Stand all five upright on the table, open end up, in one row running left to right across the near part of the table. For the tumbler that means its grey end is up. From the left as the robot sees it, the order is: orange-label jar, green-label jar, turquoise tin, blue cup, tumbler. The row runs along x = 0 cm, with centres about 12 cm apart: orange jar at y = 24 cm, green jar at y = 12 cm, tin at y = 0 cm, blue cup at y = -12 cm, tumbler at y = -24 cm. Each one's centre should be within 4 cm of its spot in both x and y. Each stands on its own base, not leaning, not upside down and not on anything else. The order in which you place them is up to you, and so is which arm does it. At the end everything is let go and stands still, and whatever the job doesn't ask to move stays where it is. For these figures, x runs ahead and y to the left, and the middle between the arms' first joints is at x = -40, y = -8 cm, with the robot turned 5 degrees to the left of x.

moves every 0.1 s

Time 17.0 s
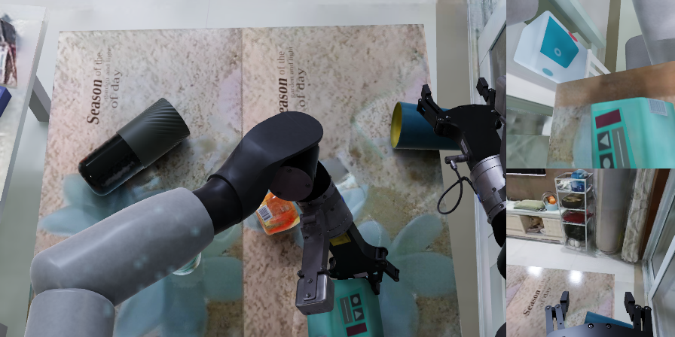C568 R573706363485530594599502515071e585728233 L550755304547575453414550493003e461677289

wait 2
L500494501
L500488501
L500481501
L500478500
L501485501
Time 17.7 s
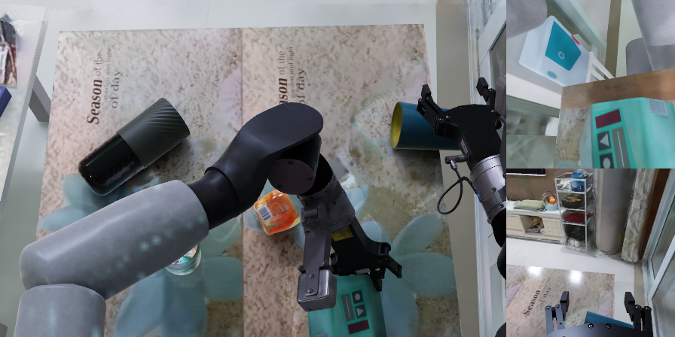C568 R573706363485530594599502515071e585728233 L550749304547575453414550492003e459674289

L501494501
Le498504499
Le498504499
hold
hold
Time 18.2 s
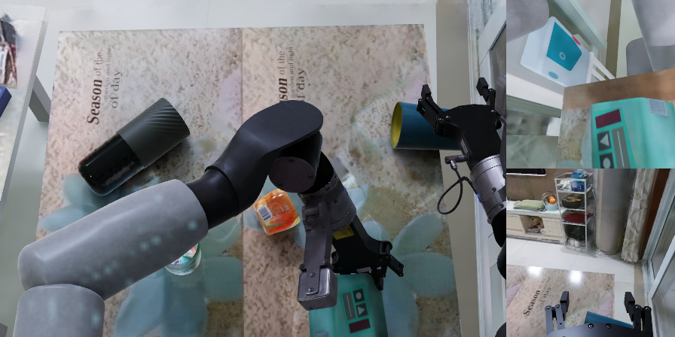C568 R573706363485530594599502515071e585728233 L550748304547575453414550493003e458674289

hold
L496496500505502499498
L492492500509503498498
L488487500513505496498
L485486499516506495498
L484486498516506495498
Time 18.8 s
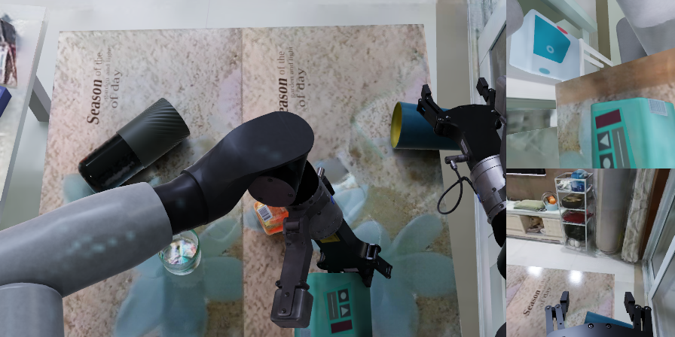C568 R573706363485530594599502515071e585728233 L545745305548580464416554508003e448671289

L485487498516506496498
L485489499517506496498
L485490498517506495498
L484492498517506495498e468506485
L485493497516506496498
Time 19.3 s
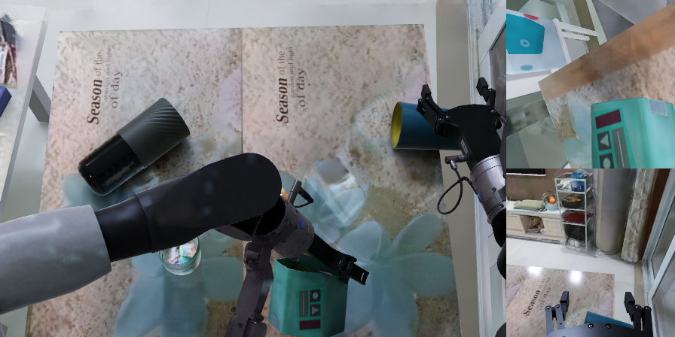C568 R573706363485530594599502515071e585728233 L536740305553584486424554536003e430670284

L486494497516505495498
L485495498516506495498
L484496497516506496498
L485496497516505496498
L485496497516505495498
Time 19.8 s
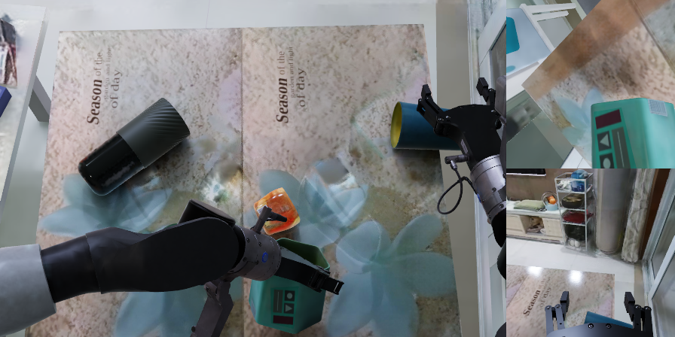C568 R573706363485530594599502515071e585728233 L529738306559581504432547557003e417671276

L484497498517506496498
L484498498517506496498
L484498497516506496498
L483500496515505496498
L483501497516505496498
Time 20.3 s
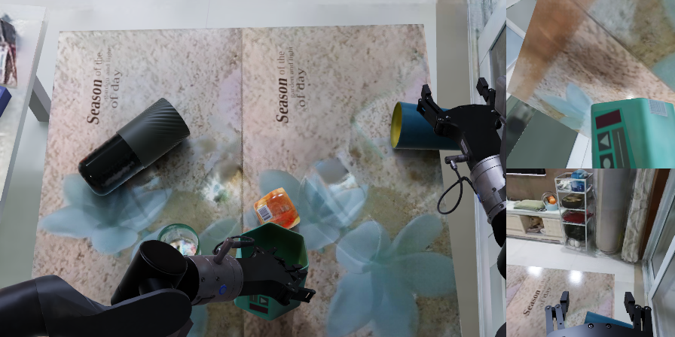C568 R573706363485530594599502515071e585728233 L521736306568570522444529578003e404672263

L483503497516505496498
L484503497516505496498
L484505497516505496498
L483507497515505496498
L484513497513504497498
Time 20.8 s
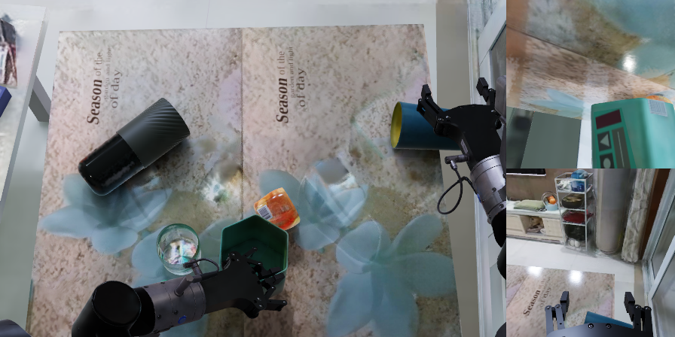C568 R573706363485530594599502515071e585728233 L514737306576556533454510588003e396672251

L486516499512504497498
L491513499506502499498
L494513500
L498511501502500500498
L499512501
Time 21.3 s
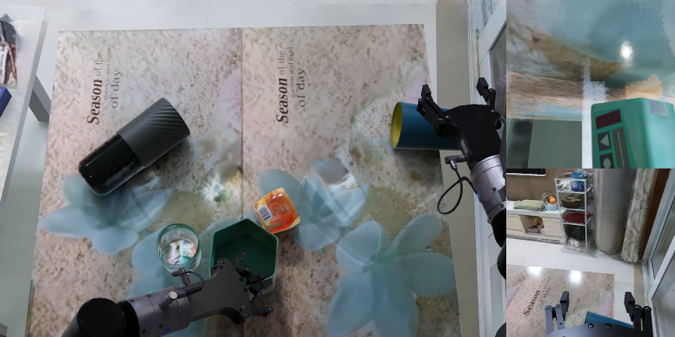C568 R573706363485530594599502515071e585728233 L510744305579550536458501591003e395674248

L500510501
L500506501
L500506501e501507498
L500507501e501507498
L500508501
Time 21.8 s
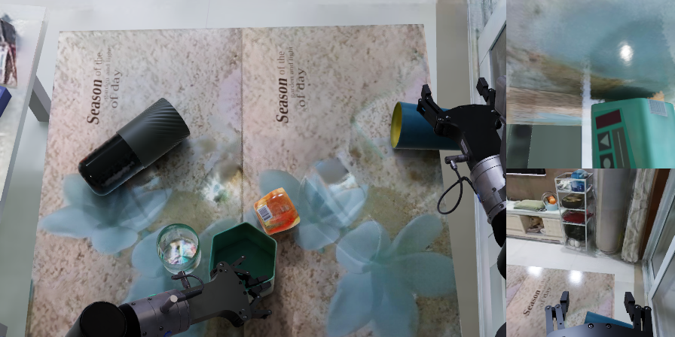C568 R573706363485530594599502515071e585728233 L510747305579550536458501591003e396676248

L501506501
L501503501501500500530
L501501501501500500530
L500500501500500500523
L500500501500500500506
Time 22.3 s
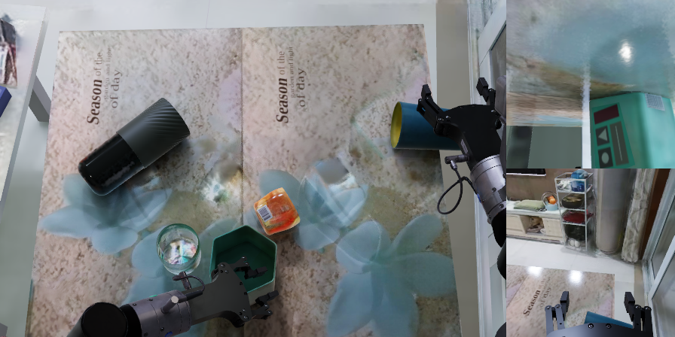C568 R573706363485530594599502515071e585728233 L510748305579550536458501591031e396676248

hold
hold
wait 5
L494488496
L487476493
L476476499499499501500
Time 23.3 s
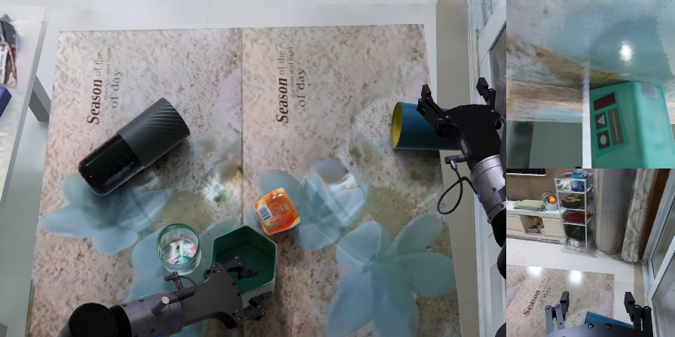C568 R573706363485530594599502515071e585728233 L506743304579550536458501591031e394673245

L469482507498498503500
L468487510498497504500
L469493513498497504500
L468500516498497505500
L466504520497496505500
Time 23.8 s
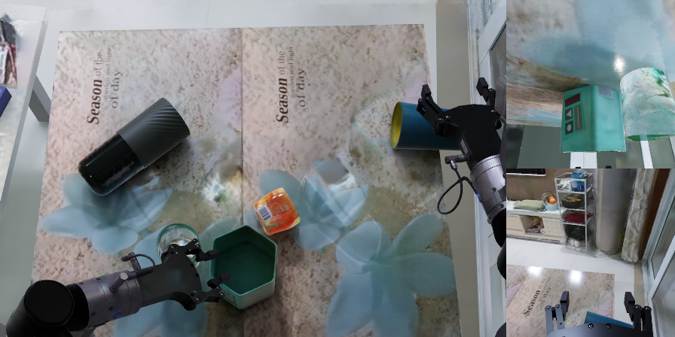C568 R573706363485530594599502515071e585728233 L491740310573557537454502589031e390667238

L478502513498497503500
L478502513498497503539
L472504514497497504539
L465505519497496506528
L478502512498498504509
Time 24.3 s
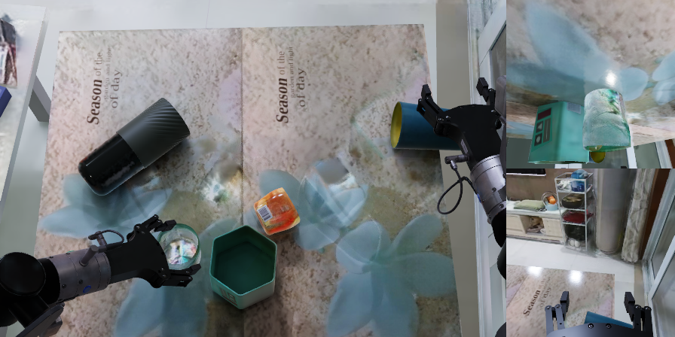C568 R573706363485530594599502515071e585728233 L479742318567564537449502586069e390666237

L479501513499498503500
L472504515497497504500
L466505519497496505500
L480501512498498503500
L480502512498498503500
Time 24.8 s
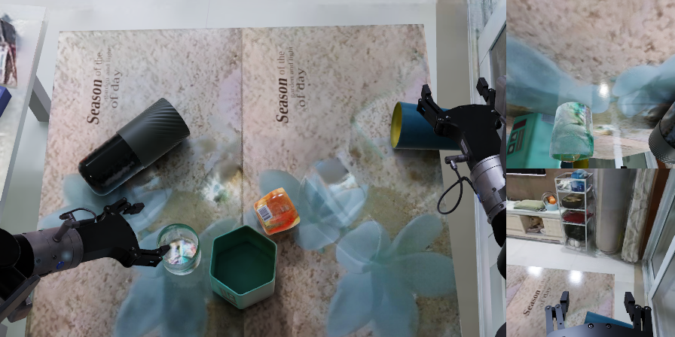C568 R573706363485530594599502515071e585728233 L467744325561570537446502584070e390665237

L474503514497498504500
L466504519497496506500
L480502512499498503500
L481502512498498503500
L474504514497497504500
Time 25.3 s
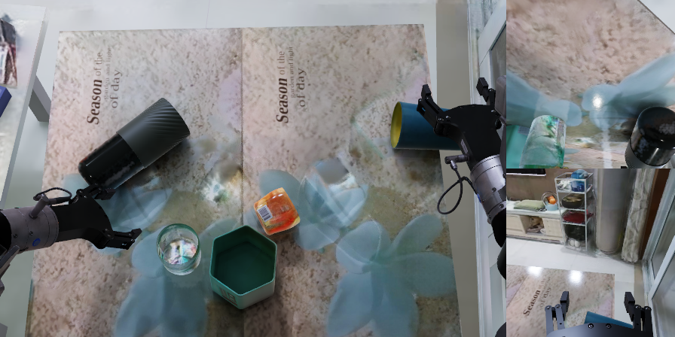C568 R573706363485530594599502515071e585728233 L454747332554576537442502581070e391665240

L467504519497496505500e503505508
L480502512498498503500e502505505
L481503511498498503500
L476505512497498504500
L474503515497497504500
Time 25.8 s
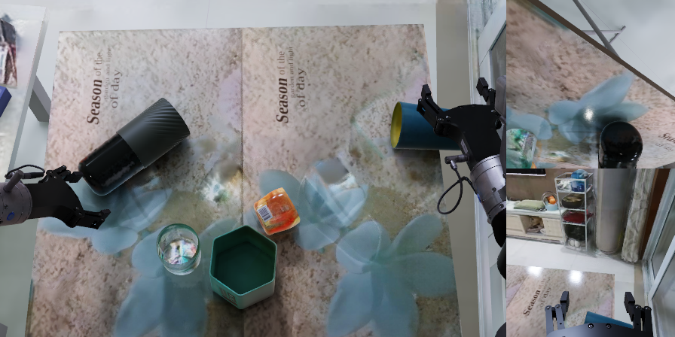C568 R573706363485530594599502515071e585728233 L442748340546581536438501579070e392667244

L480502512498498503500
L489501506
L493504506499499501500
L496507507498499501500
L496507508
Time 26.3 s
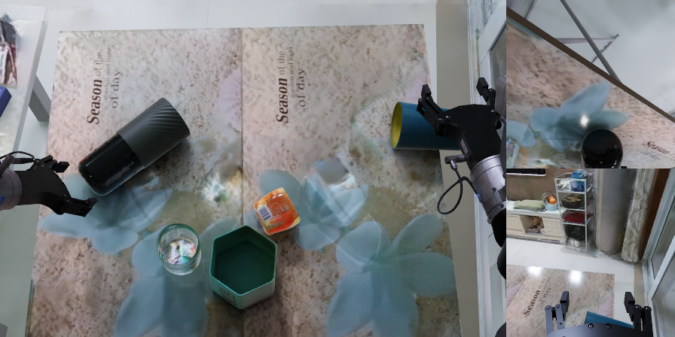C568 R573706363485530594599502515071e585728233 L437750344543583535436500577070e394667248

L497506506499500501500
L497505505
L498505504499499501500
L497505504
L497506504
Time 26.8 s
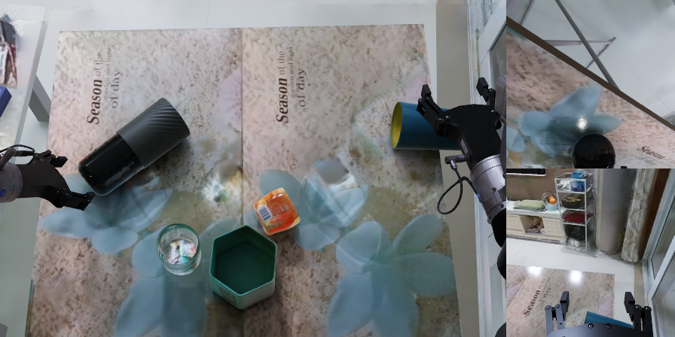C568 R573706363485530594599502515071e585728233 L435753347541584535435500576070e395668251

L498504502
L500502500
hold
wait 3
L504507503
L508514506
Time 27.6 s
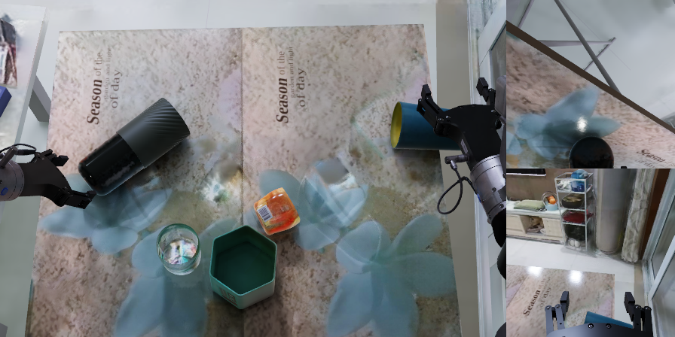C568 R573706363485530594599502515071e585728233 L435754348541584535436500576070e396669252

L511517508
L510516509
L509513508
L508511506
L506509505
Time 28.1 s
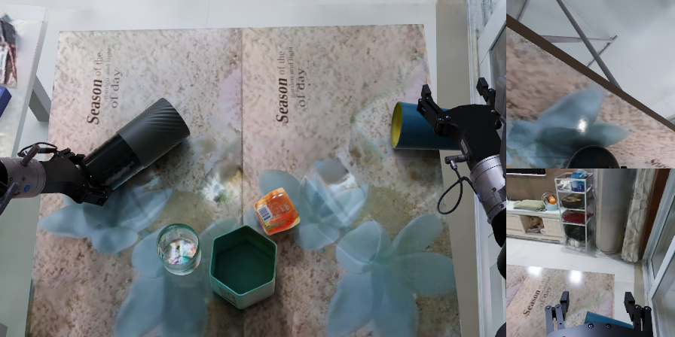C568 R573706363485530594599502515071e585728233 L440761352541584534436500577070e400672257

L505507505
L503505504
L502504503
L501502501
L501501501
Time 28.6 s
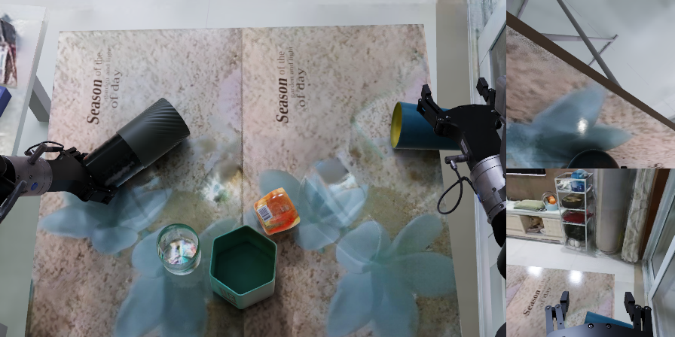C568 R573706363485530594599502515071e585728233 L442763353541585534436500577070e402674259

L501501501500500500460
L501501500500500500460
L500500500500500500460
L500500500500500500460
L500501500500500500460
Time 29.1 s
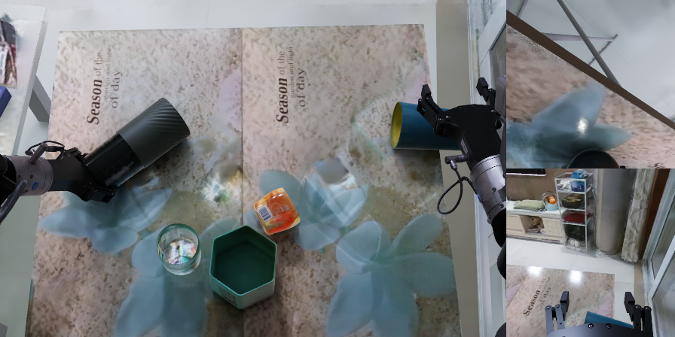C568 R573706363485530594599502515071e585728233 L442763353541584534436500577066e402674260

L500496500
L500492500
L500486500
L500481501
L500485502
L500491503
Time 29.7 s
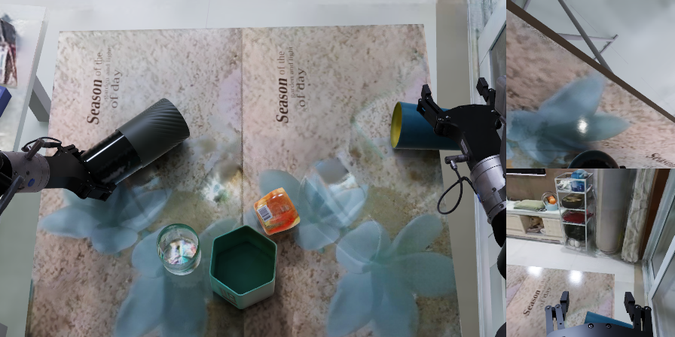C568 R573706363485530594599502515071e585728233 L442759353541585534436500577066e401672259

L500496502
L500496502
L500496502
L500496502
L500497501
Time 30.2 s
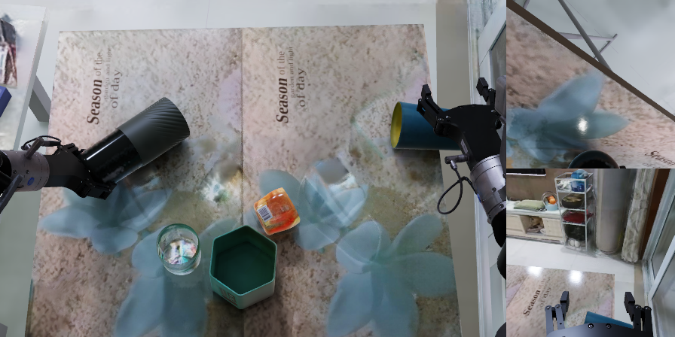C568 R573706363485530594599502515071e585728233 L442759353541585534436500577066e401672259

hold
hold
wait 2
L512493502500504500490
L525486504500508500490
L537485507501511499490
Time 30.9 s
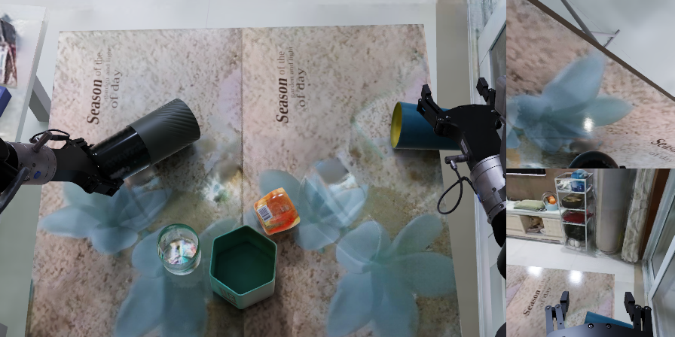C568 R573706363485530594599502515071e585728233 L448755354543585531441500581066e402671261

L539489507501512498490
L538491506501512498490
L522495505500507500490
L523498505500507500490
L529500505500510499490
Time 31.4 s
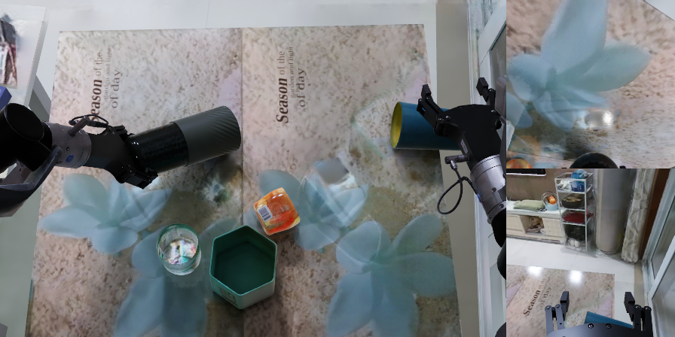C568 R573706363485530594599502515071e585728233 L463751356550583524456501590066e408670268

L539500505501512499490
L525500505501507500490e514495516
L524502504500508499490e517495517
L528504506500510500490
L537505506500512499490
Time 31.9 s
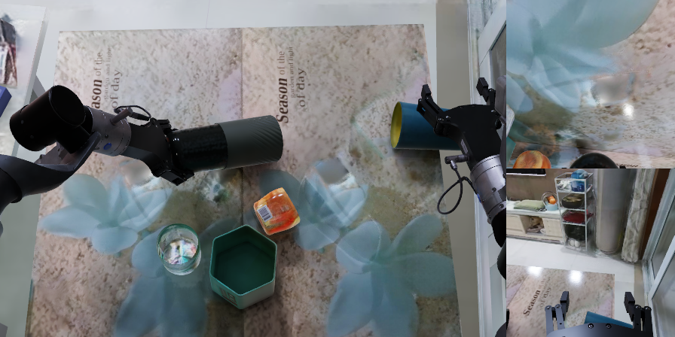C568 R573706363485530594599502515071e585728233 L479752357555582515472501596066e417670276

L525504504501508499490
L521508504500506500490
L521512503500507500490
L525513502500508500490
L516510501500505500490e519500511
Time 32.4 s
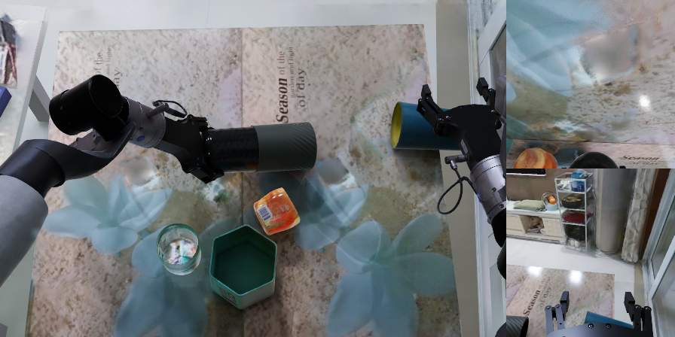C568 R573706363485530594599502515071e585728233 L489754359557581509484500599066e427673282

L510511501500503500490e515499508
L505512502
L505512501500502501490
L505511499
L503509499
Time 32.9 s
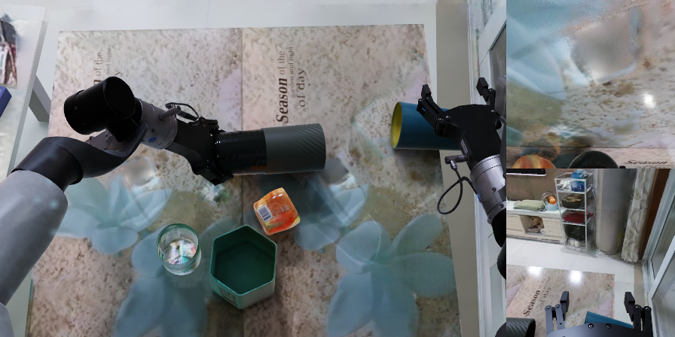C568 R573706363485530594599502515071e585728233 L493759360558581508487500599066e433674284

L501509499
L501510499
L501510498
L500509498
L500507499500501500514
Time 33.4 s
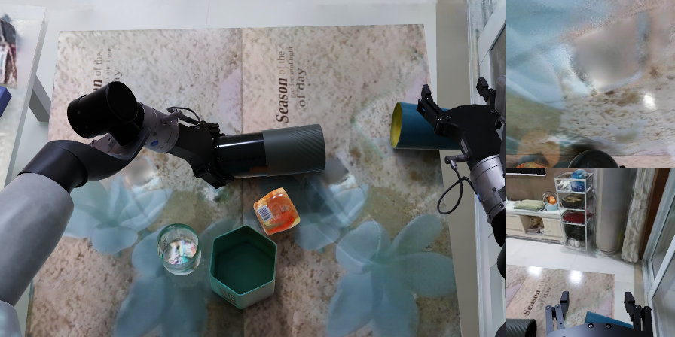C568 R573706363485530594599502515071e585728233 L493762360558581507488500599066e435676285

L500504499500501500505
L500503499
L500503499
L500503499
L500503498
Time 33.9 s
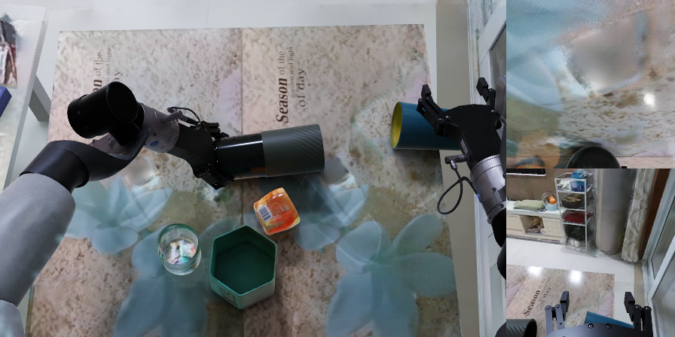C568 R573706363485530594599502515071e585728233 L494762360558581507488500599070e435676285

L500502498
hold
hold
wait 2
R496505498497499504461 L494494499
R491510495495499508461 L488488498
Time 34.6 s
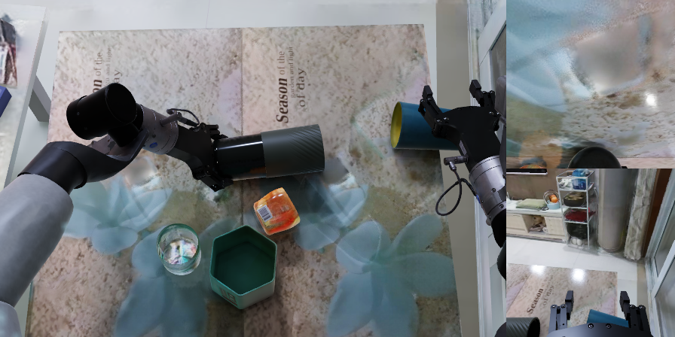C568 R572707362483532593599506516050e584728233 L492762359558581507489500599070e434675284

R487515493493499512472 L479479500
R485519492491498514491 L475473501500499501500
R491513494494499509500e498501498 L482481503
R492511495494499508500e501500498 L483485512503497502500
R490515494493498509500 L480486519505495503500
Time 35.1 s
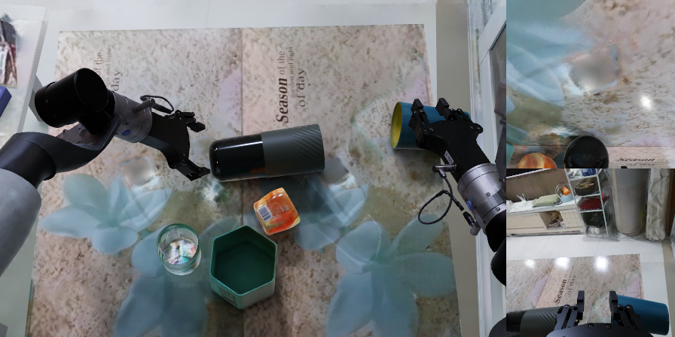C568 R565714359474538589595526517032e579729233 L483753361556582510486498599070e428670283

R489514494493499509500 L478484522506494504500
R489514494493499510500 L478485523506494504500
R487516493493498512500e497501496 L477485525506493504500
R490515494493499510500e503501496 L478487524505494504500e502489503
R490518493492499510500 L479487522505494504500e503489503
